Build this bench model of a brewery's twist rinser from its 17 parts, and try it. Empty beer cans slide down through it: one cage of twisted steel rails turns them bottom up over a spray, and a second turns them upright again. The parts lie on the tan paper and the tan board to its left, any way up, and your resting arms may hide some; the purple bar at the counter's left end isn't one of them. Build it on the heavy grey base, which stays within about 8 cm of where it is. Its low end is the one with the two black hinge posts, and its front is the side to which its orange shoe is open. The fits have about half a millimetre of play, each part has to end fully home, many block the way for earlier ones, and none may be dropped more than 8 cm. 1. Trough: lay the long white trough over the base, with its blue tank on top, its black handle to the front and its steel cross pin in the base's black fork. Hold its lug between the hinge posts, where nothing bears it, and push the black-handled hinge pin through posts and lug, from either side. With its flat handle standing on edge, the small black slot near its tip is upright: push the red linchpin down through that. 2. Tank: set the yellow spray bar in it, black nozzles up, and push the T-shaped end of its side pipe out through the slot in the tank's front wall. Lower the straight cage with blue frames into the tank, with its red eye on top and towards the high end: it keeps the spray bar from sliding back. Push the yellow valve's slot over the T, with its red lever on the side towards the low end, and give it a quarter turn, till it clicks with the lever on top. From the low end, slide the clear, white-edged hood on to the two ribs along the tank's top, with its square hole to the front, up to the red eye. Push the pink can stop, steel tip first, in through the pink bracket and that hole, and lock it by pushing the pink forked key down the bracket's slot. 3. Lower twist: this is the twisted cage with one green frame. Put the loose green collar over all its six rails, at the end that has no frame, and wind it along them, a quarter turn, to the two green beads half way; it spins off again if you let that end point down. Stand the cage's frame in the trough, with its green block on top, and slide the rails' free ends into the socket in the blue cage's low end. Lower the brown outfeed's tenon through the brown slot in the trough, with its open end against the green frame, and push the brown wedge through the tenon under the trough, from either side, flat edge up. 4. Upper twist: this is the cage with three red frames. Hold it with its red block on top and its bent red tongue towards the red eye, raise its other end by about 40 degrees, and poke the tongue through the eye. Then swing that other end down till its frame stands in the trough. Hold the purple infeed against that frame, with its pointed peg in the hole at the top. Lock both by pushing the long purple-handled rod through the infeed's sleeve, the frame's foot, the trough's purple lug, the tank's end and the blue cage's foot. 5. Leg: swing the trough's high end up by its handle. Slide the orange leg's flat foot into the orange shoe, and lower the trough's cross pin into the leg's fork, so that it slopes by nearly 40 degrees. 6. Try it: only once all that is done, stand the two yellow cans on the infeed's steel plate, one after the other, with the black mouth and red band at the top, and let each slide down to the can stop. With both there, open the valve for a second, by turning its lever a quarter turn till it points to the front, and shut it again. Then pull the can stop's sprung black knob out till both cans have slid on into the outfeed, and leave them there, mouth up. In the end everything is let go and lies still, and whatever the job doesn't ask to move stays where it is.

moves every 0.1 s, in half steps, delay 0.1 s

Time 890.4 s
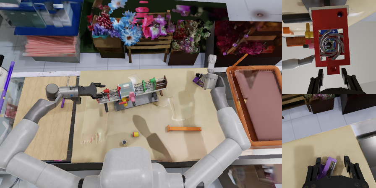C566 R599773407514580559598498479052e601710289 L447733362590538523475500597043e367693271

R496494503502534500500
R485494506502536502500
R487494506502536502500
R491494505502538500500
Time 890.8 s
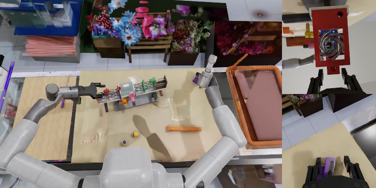C566 R600773406529579554590497457052e598712293 L447733362590538523475500597043e367693271

R491494505502536500500
R489494505502520502500
R491496507
R497496506
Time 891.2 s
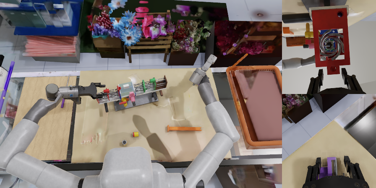C566 R599773406539579547580496440052e593713297 L447733362590538523475500597043e367693271

R495494505
R495494505
R495494505
R495494505
R495494505
R496496503
R498498502
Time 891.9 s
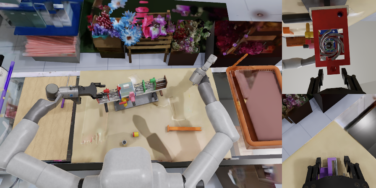C566 R599772407539579547580496440052e593713297 L447733362590538523475500597043e367693271

hold
hold
R498498502502500500460
R498498502502500500460
R500500500500500500461
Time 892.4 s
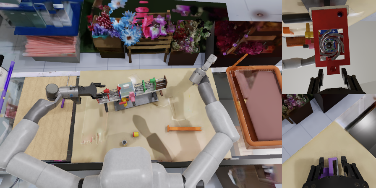C566 R599772407539579548580497440030e593713297 L447733362590538523475500597043e367693271

R500500500500500500480
R500500500500500500481
R500500500500500500481
hold
R500456500
R500410500
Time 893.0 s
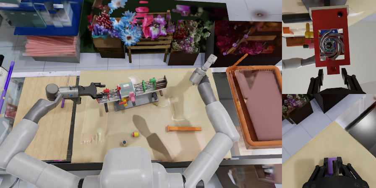C566 R599771407539579547580497440020e593713297 L447733362590538523475500597043e367693271

R501424506
R499470506
hold
hold
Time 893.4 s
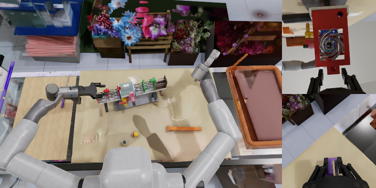C566 R599761407539579548580498440020e594709297 L447733362590538523475500597043e367693271

L500498498498500498500e500500498
L502494498497496494500e497504496
L502492500494492487500e495508491
L502486500491488479500e492512487
L502484500485484472500e490514483
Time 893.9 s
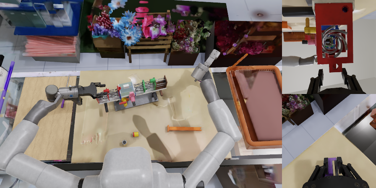C566 R599761407539579548580497440020e594709297 L448731362591532526471505596043e367694270

L498484500482482467500e489516478
L492484503478478465500e487518474
L483484508475474461500e486520468
L475488509473472458500e486522466
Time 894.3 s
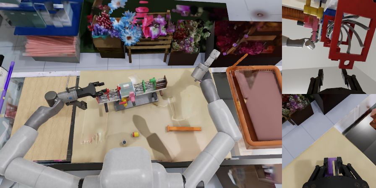C566 R599761407539579548580497440020e594709297 L447725364592512537461526588043e364697265

L466496510469470456500e486522464
L458504511465470455500e489522460
L450514512461468455500e489520458
L444522511459468455500e489518456
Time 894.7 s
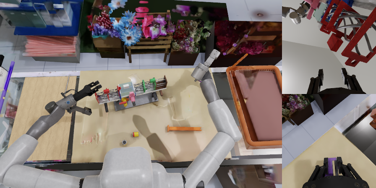C566 R599761407539579548580497440020e594709297 L439723367582493557457559569043e362701257

L443534505457468456500e492518455
L441546501455470458500e494516455
L444554493457472458500e495514457
L449562489457472460500e497512459
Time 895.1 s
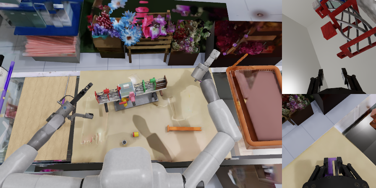C566 R599761407539579548580497440020e594709297 L427729369563490577470588536043e360704248

L456566482459476460500e499510460
L463560477462480463500e499508462
L469562476462482469500e501506464
L477554475467484472500e500504466
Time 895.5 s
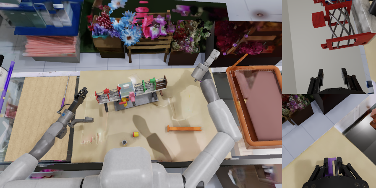C566 R599761407539579548580497440020e594709297 L417742366546500589494600504043e360706240

L483548474473486474500e502504472
L489538476478490481500e501504476
L492528483484494486500e502502482
L495516489491496491500e501500490
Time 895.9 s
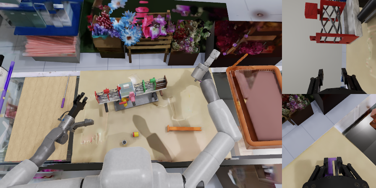C566 R599761407539579548580497440020e594709297 L414751361539509592511598485043e360707235

L499508494e501500496
L500504498
hold
hold
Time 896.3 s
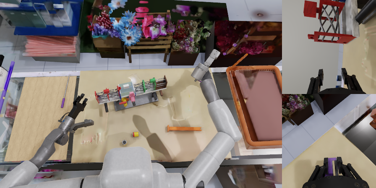C566 R599761407539579548580497440020e594709297 L414752361538511592514598483043e360707234

hold
L496502501e500500498
L485500504496494498500e500500498
L470500510495488493500e501500496
L458502515493484489500e501502496
L443506519490478485500e501502496
